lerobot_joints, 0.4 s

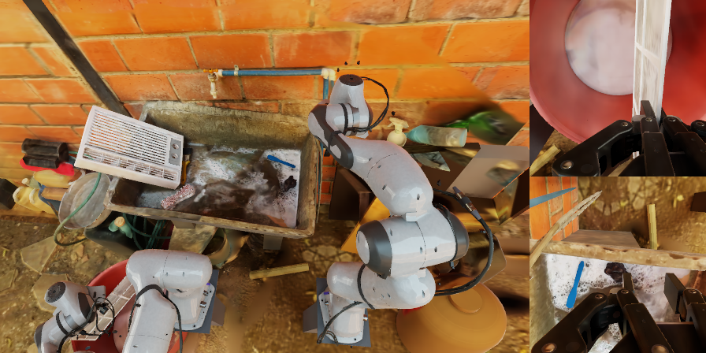R joints -7 -9 19 -119 3 110 -83, 495 -197 338, -1 -1 -100, -100 -3 1, 38. L joints 0 -79 123 -135 106 120 72, -79 702 -135, 0 -2 -100, 50 87 -2, 5. Camera -181 21 1240, 51 2 -86, 7 -100 2
{"right_j1.pos": -7.0, "right_j2.pos": -9.3, "right_j3.pos": 18.6, "right_j4.pos": -119.3, "right_j5.pos": 3.0, "right_j6.pos": 109.8, "right_j7.pos": -83.1, "right_grip.pos": 42, "left_j1.pos": 0.2, "left_j2.pos": -79.2, "left_j3.pos": 123.4, "left_j4.pos": -135.4, "left_j5.pos": 106.3, "left_j6.pos": 119.9, "left_j7.pos": 72.4, "left_grip.pos": 6}

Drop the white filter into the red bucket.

{"right_j1.pos": -7.0, "right_j2.pos": -9.3, "right_j3.pos": 18.6, "right_j4.pos": -119.3, "right_j5.pos": 3.0, "right_j6.pos": 109.8, "right_j7.pos": -83.1, "right_grip.pos": 42, "left_j1.pos": -1.8, "left_j2.pos": -79.1, "left_j3.pos": 124.8, "left_j4.pos": -135.3, "left_j5.pos": 108.2, "left_j6.pos": 122.1, "left_j7.pos": 70.1, "left_grip.pos": 0}
